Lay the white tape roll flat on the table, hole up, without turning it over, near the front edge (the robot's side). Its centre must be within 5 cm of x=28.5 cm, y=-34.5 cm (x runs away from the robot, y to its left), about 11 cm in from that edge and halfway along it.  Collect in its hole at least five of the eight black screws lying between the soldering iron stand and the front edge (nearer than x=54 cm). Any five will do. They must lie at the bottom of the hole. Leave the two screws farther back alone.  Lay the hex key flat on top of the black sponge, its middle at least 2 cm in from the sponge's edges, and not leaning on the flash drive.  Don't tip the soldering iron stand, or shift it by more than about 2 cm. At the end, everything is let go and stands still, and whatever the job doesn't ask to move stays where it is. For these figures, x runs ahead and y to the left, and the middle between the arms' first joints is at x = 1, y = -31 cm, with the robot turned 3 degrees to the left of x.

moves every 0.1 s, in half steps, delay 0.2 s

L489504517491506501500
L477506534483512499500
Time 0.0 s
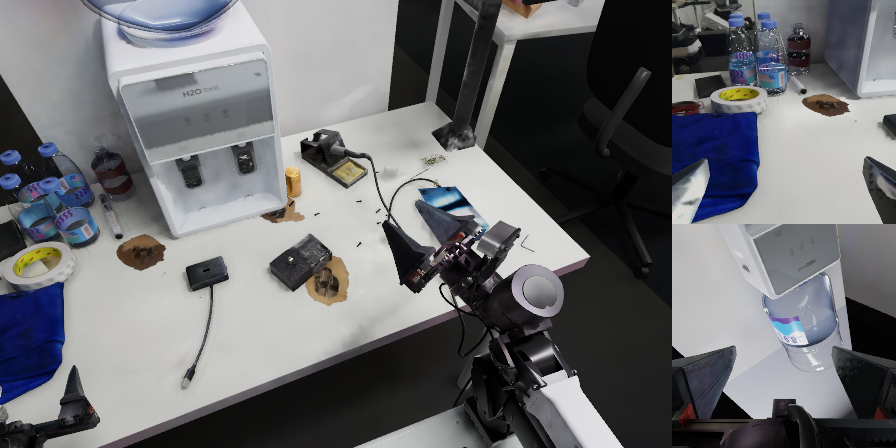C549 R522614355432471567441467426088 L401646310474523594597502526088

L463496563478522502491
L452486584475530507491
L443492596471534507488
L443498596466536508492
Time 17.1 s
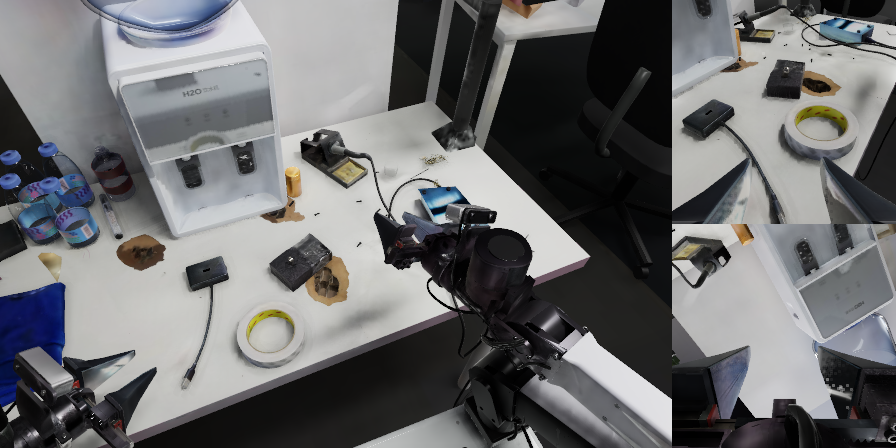C549 R519626363445518582424448460055 L437643314554533578582499443039

R494546530451522486490
R494546530451522488486
R495546528451522488491
R497548527451520486488
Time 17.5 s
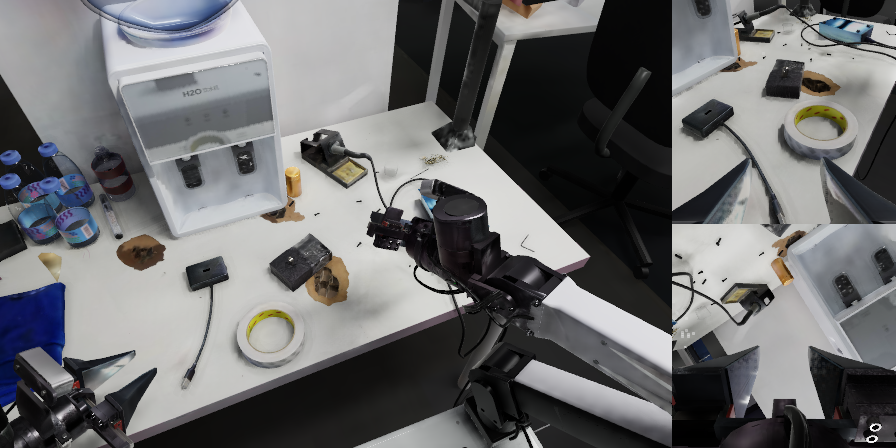C549 R517634369458547577416447486038 L437643314554533578582499443039

R497548527451520486492
R496548526451520486490
R494550526451520488493
R495552524450520486492
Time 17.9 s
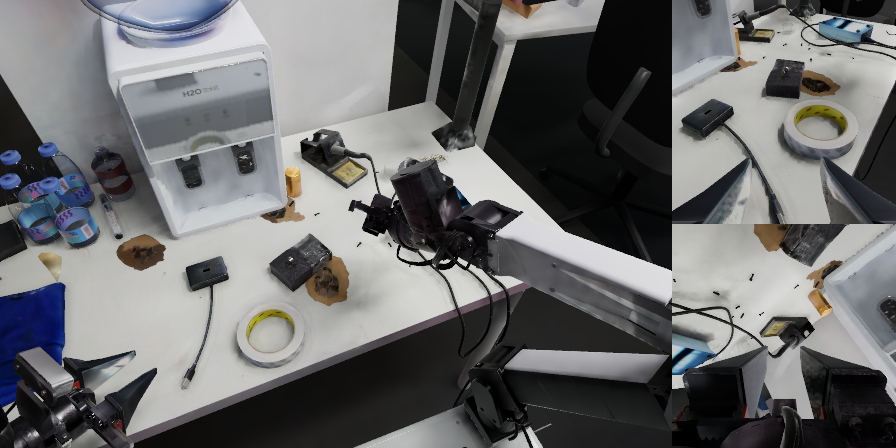C549 R516641374470569566412453509027 L437643314554533578582499443039

R495552524450520486495
R493552521450520486500
R495554522450520486500
R496554520450520486500
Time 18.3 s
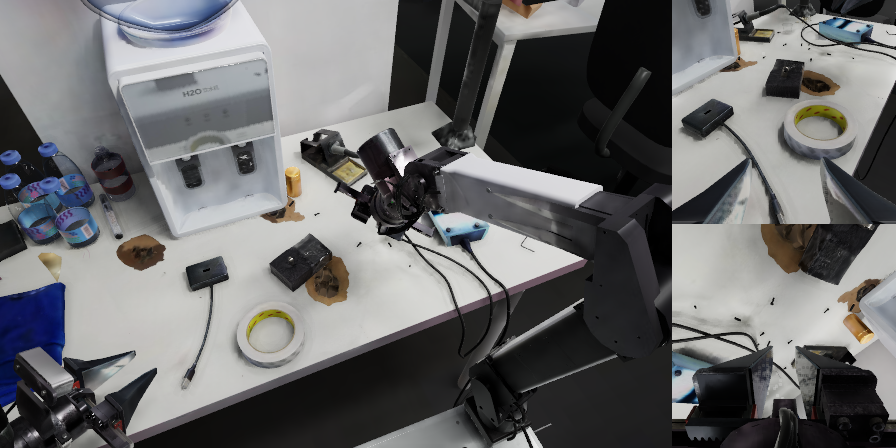C549 R514650381484588544411467533020 L437643314554533578582499443039

R496554520448520485500
R493560521450518486500
R495566522451518486500
R498564516465514490500
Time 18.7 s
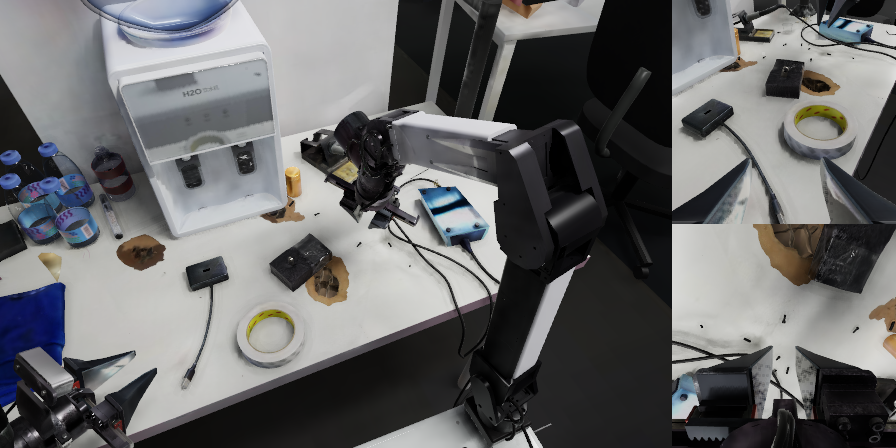C549 R512661388496599514415489552020 L437643314554533578582499443039

R497558512477508493500
R498544506487504495500
R498536504493502497500
R502520501
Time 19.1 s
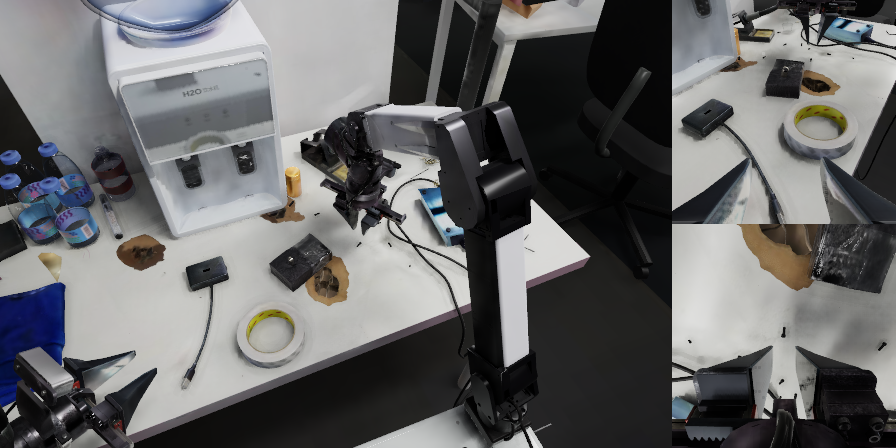C549 R511670391500600502417499556020 L437643314554533578582499443039

R503510499
R503506497
R502506494
R502506494
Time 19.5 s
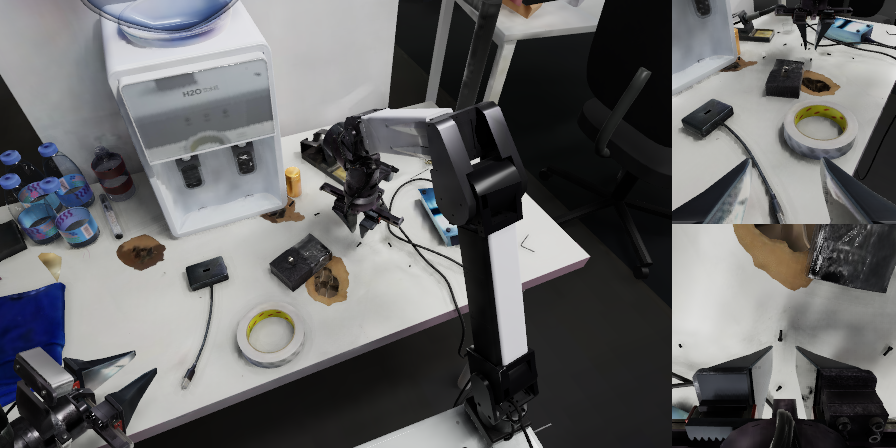C549 R510672392500600502417499556020 L437643314554533578582499443039

R503506493
R503506493
R503506493
R503506493
R503506493
R503504493
R502502494
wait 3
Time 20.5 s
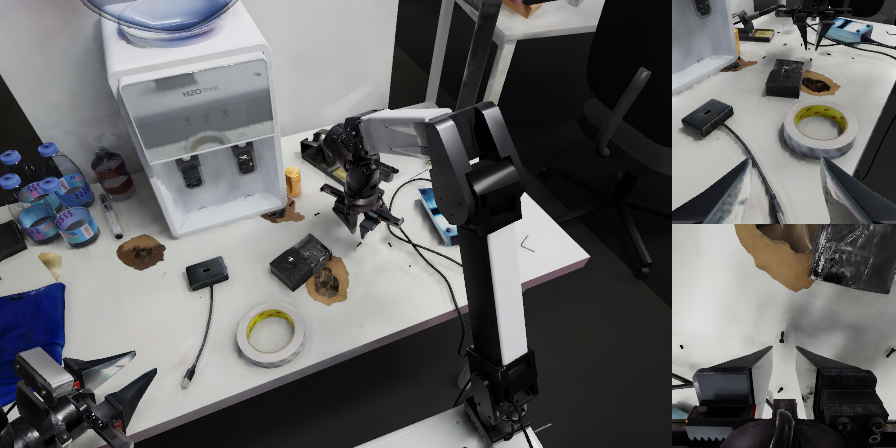C549 R511672392501600501418500557020 L437643314554533578582499443039

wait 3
R500506500
R503512499
R503516499
R502516501
R501516503
R501516503
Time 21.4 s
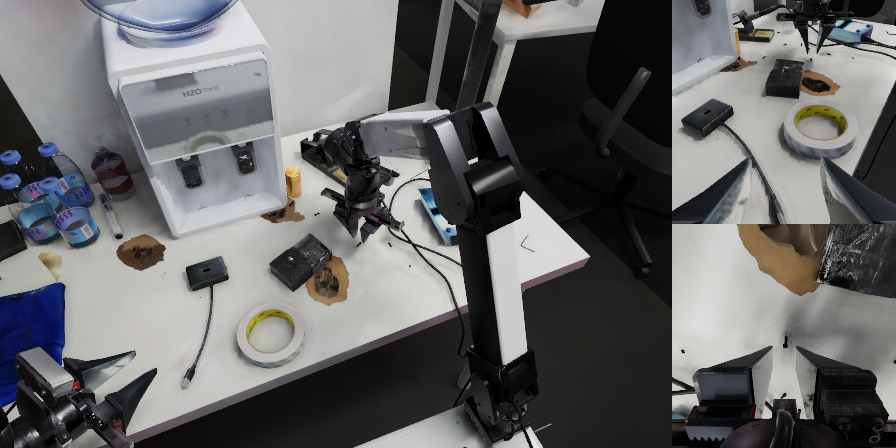C549 R511675391501600500418501557020 L437643314554533578582499443039

R503516503
R503514503
R501514503
R501512503
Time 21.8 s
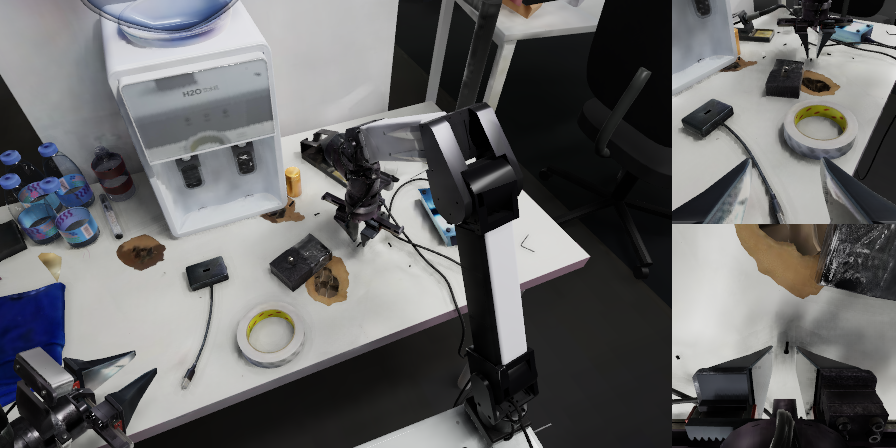C549 R512677391501600500418501557020 L437643314554533578582499443039

R501510503
R501508503
R500500500
hold
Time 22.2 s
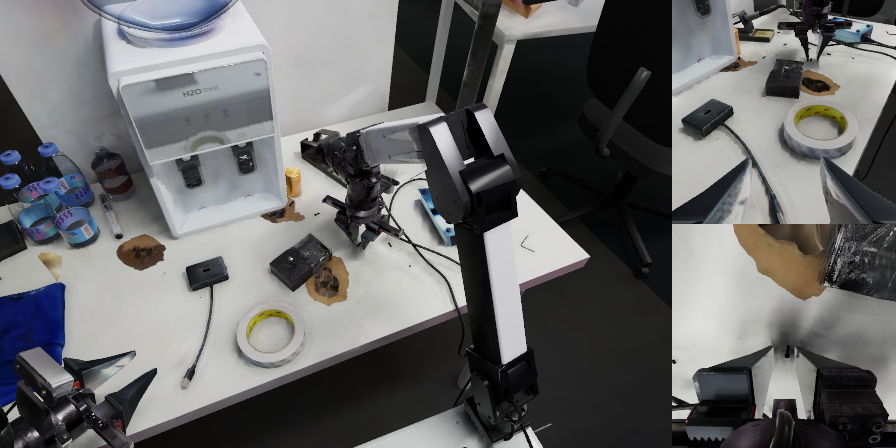C549 R512679391501600500418501557019 L437643314554533578582499443039

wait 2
R500502500500500500480
R500500500500500500480
R503500497499500497492
R503500497
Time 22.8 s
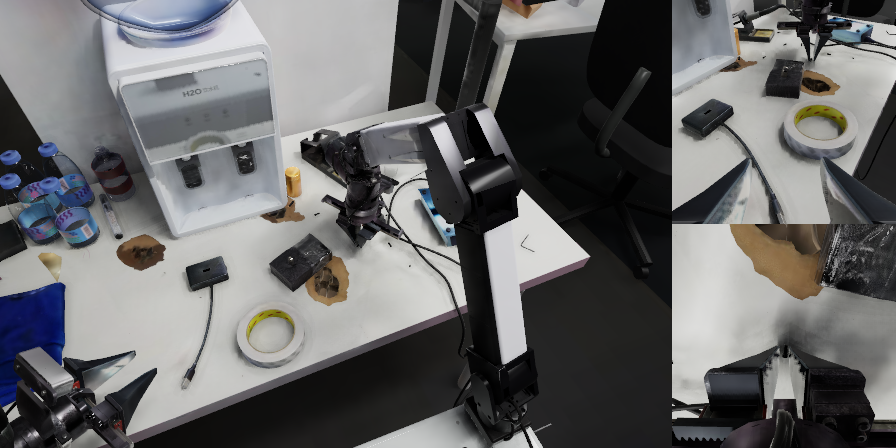C549 R511679391500600501418500557004 L437643314554533578582499443039

R503500497
R503500497
R503500497
hold
hold
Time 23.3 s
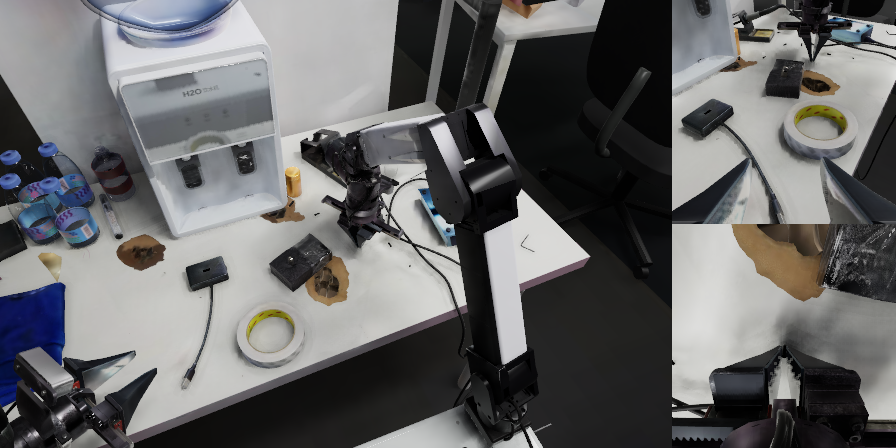C549 R511679390501600500418500557004 L437643314554533578582499443039

hold
R500482500
R497462497
R482432480501498503497
R469408466501496503497
